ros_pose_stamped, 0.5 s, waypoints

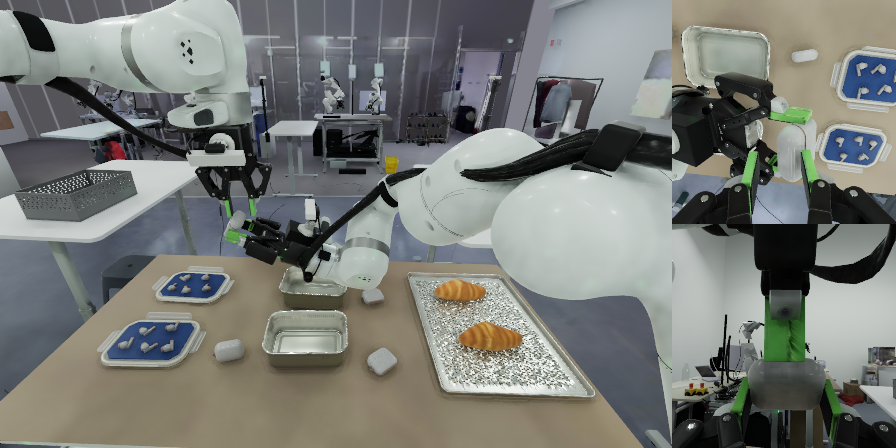R 460 171 298, -12 89 43, 99 14 1, 60. L 460 148 339, 1 -1 -100, -13 99 -1, 36. Camera -83 -43 575, 90 0 -44, 1 -100 1
right_pose: {position: {x: 0.4599, y: 0.1708, z: 0.2977}, orientation: {x: -0.348, y: -0.403, z: -0.557, w: 0.637}}
right_gripper: {position: 0.0599}
left_pose: {position: {x: 0.4598, y: 0.1485, z: 0.3388}, orientation: {x: -0.066, y: 0.998, z: -0.005, w: 0.002}}
left_gripper: {position: 0.0357}

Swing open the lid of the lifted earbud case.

right_pose: {position: {x: 0.4589, y: 0.1723, z: 0.2988}, orientation: {x: -0.348, y: -0.403, z: -0.557, w: 0.637}}
right_gripper: {position: 0.0194}
left_pose: {position: {x: 0.4633, y: 0.1229, z: 0.3366}, orientation: {x: -0.067, y: 0.998, z: -0.007, w: 0.002}}
left_gripper: {position: 0.0359}
